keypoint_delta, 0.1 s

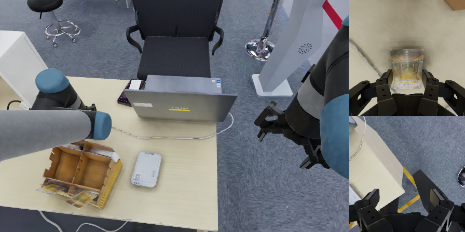R 222 399 198, 1 100 -1, 74 -1 -68, 85. L -369 686 471, -9 98 19, -91 0 -42, 50. Camera 719, -1 81 59, 100 1 0

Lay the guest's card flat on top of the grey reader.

R500500500 L505451490505501504494501499
